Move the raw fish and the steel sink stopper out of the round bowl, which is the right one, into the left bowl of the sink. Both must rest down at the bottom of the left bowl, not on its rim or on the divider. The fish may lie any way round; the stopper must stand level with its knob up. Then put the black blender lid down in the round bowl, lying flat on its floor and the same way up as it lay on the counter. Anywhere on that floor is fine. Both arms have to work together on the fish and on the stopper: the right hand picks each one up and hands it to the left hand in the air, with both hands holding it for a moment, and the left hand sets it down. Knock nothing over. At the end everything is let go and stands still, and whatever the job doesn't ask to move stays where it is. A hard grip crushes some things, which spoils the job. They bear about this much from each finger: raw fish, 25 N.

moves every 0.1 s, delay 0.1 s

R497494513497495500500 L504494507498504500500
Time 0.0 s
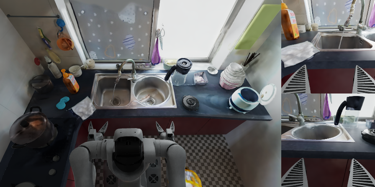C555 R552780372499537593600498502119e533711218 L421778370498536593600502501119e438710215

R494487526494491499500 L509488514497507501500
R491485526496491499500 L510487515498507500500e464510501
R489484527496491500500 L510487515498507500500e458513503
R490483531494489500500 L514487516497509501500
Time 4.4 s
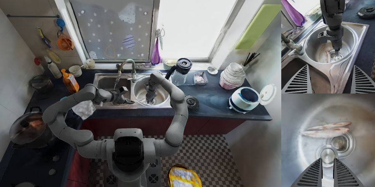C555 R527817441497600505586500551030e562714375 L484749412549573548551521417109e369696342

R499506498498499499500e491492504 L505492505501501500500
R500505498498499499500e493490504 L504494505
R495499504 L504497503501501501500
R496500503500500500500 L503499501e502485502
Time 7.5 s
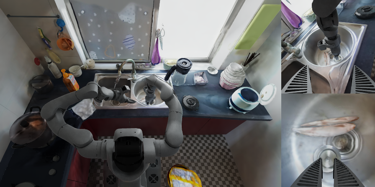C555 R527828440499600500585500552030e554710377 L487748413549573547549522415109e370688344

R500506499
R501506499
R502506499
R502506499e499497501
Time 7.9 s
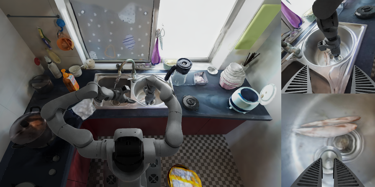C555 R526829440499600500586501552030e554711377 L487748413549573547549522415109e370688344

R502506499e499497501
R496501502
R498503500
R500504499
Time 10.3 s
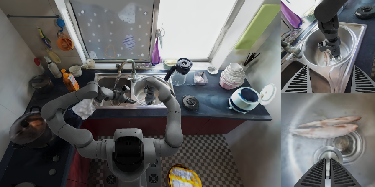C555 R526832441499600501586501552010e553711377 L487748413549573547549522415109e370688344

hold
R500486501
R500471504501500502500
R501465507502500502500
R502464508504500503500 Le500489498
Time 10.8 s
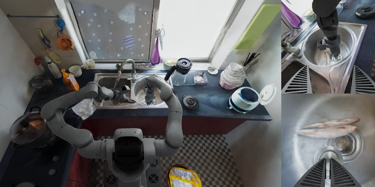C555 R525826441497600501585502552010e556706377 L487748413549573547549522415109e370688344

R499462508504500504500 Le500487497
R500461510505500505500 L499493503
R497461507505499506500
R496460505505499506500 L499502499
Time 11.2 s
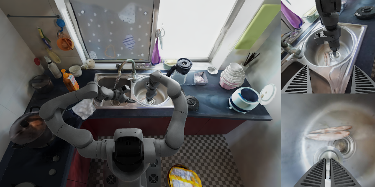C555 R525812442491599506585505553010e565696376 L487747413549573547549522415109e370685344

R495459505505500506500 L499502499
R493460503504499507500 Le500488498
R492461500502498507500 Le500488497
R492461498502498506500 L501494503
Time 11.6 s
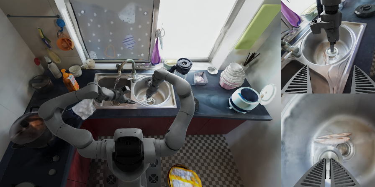C555 R521798442481598510583510555010e574688372 L487748413549574547548522415109e370684343

R492463494501498504500 L501501500
R489464491500498505500 L502504500
R486464490499498505500 L503505501
R485467488499498504500 L506504503500501501500
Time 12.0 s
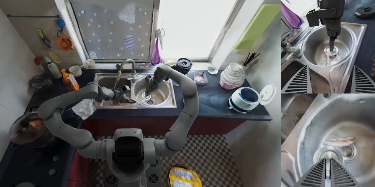C555 R517784439474596509580516557010e578681369 L487748413549573547548522415109e370683343

R482469486499498503500 L507507504e506493507
R482471485499499503500 L507508504e506493506
R481474485 L510503508
R479476484e496475494 L511508509
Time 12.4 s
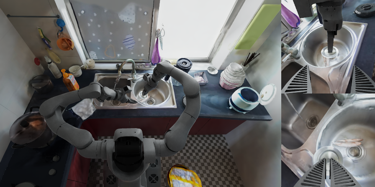C555 R509773433469595507578521559010e578675367 L490751415549574547547522415109e372682346

R480479485500499500500e494474494 L511511507
R480479489 L512515507
R481483489 L512516508
R489490493 L509512504
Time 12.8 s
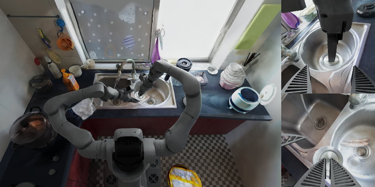C555 R501765426469595506578522559010e576668366 L494754418549573547548523415109e376684351

R495494497 L508512505
R497496498 L508513507
R497496498e497489496 L508513505
R499498500e497489496 L505509502
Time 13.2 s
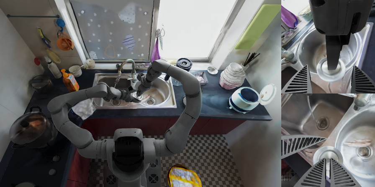C555 R498763424469595506578522559010e575665365 L497759421549573547548523415109e378686354

R497496501 L503508501500500500494
R499498501 L503508502500500500494e504496503
L504508502e504496503
L504502505
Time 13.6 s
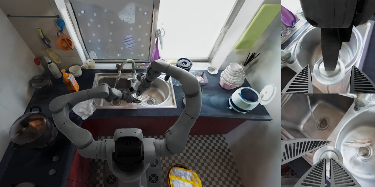C555 R498762424469595506578521559010e575662364 L498762422549574547548523415104e380687356

L503503504
L502505502
Re498492497 L503507501
Re497492497 L502507501
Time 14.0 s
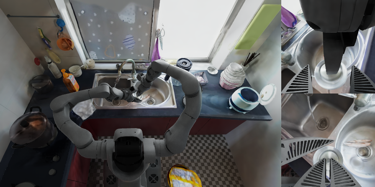C555 R498763424469595506578522559010e575662364 L500762424549573548548523415104e381687357

R498497501 L501505500
L500503500
L500503500
L500503499
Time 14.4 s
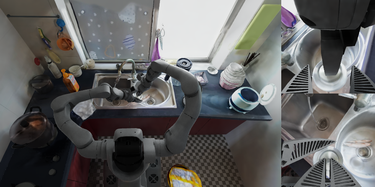C555 R497762424469595506578521559010e574661364 L500763424549573548548523415104e381688358

L500503499
hold
hold
hold
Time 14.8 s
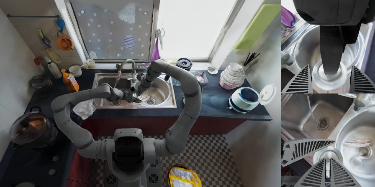C555 R498762424469595506578521559010e574660364 L500764424549573547548523415104e381688358

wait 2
L499500500500500500495
L499500500500500500495
L500500500500500500490
L500500500500500500490
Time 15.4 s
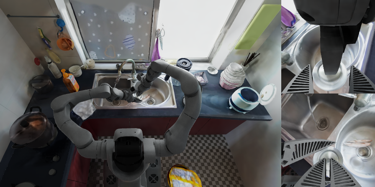C555 R498762424469595506578521559010e574660364 L500764424549573547548523415097e381687358

L500500500500500500490
L500500499500500500490
L500500499499500500490
L500500499499500500495
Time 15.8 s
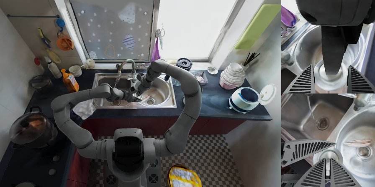C555 R498762424469595506578521559010e574660364 L500764424549573547548523415088e381687358

L500500499500500500495
L501500499500500500495
L501500499500500500505
hold
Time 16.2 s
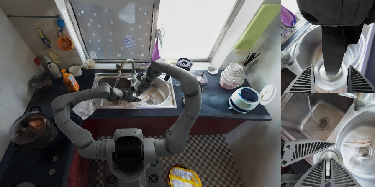C555 R498762424469595506578521559010e574660364 L500764424549573547548523415088e381687358

hold
R500500500500500500523
R500500500500500500523
R500500500500500500515
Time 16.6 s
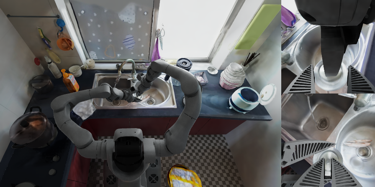C555 R498762424469595506578521559023e574660364 L500764424549574547548523415088e381687358

hold
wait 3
R502498499 L500500501
R504495499 L499500501
R510490499 L493501502499501500500
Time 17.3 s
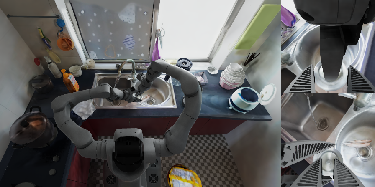C555 R498762424469595506578522559031e574660363 L500764424549574547548523415088e381687357

R516486500 L488503504498502499500
R521487506502504499500 L476505508496502499500
R524491509502507498500e508489488 L467507511495502498500
R523501513502510498514 L462507513494502498500
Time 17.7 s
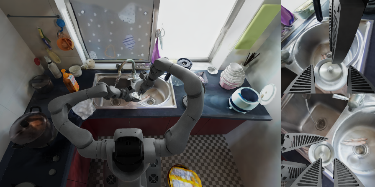C555 R504758424470595508580521556031e577658361 L495764425552574542544519412088e377687354

R519506517504511498514 L461508513493503497500
R516509515503509498508 L467506511495502498500
R516513517503511498512 L467507511495502498500
R518520520503514497512 L466509512494503498500
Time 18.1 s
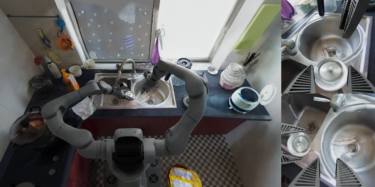C555 R511760430473595515588517545046e579657358 L482767428557575533540510409088e371687346

R515518517503512497507 L469507512495502498500e494507493
R515519518503512497512 L473510511497502498500e496509495
R518523520503514497511 L472521508495502499500
R515520515502512497507 L476519507496501500500
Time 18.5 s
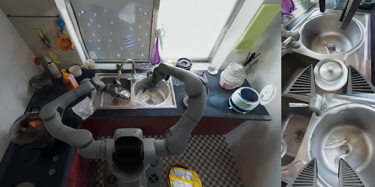C555 R517767439480595524595513528061e580657358 L471770432561575526536504407088e370689344

R513521514502512497512 L480520509498502501500
R515524517502514497511e504520509 L481528508498503502500
R514522513501512498507e506523509 L484525507
R511525510499512499500 L486526506499502501500
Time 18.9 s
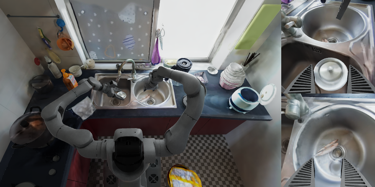C555 R522775446489594531599508511074e579662361 L463779435560577522533501405088e371692346

R509527512499514498500 L485532506499503502500
R507524512500512497500e499527512 L487530505499502502500
R505525510499513498500e499534514 L489529505499502502500
R510532509497516498500 L488534506499503502500e508519509
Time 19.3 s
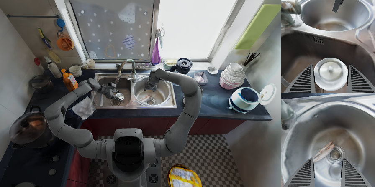C555 R524783452496594532600507493075e578670366 L457790438559578519529501404088e372696349

R507529506497513498500 L490529504499502502500e507518508
R503527508497512498500e492534513 L496534500498501502500
R503529510497515499500e492547513 L499537502498501502500
R509531504497513499500 L500530501
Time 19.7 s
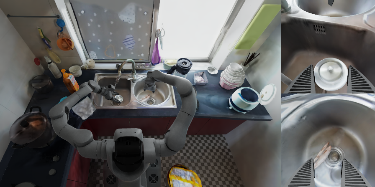C555 R525792456504595530596505473075e574682371 L454802440557580517527501404088e376702352

R505533501497511498500 L505529500
R496531503497511498500 L509534500500501501500
R497531500497509499500 L508532499
R492533496498506499500 L510531499499500502500
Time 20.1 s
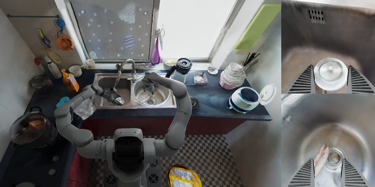C555 R526803459510596526591502458075e569696374 L457813441557581516526501403088e380707356

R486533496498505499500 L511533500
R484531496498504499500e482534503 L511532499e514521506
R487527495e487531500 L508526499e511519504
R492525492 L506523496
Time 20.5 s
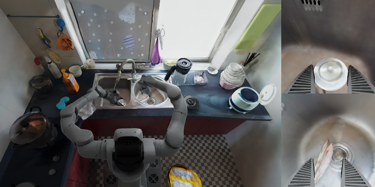C555 R520813459512596524588502452075e562706376 L461824442556581516526501403088e385713359

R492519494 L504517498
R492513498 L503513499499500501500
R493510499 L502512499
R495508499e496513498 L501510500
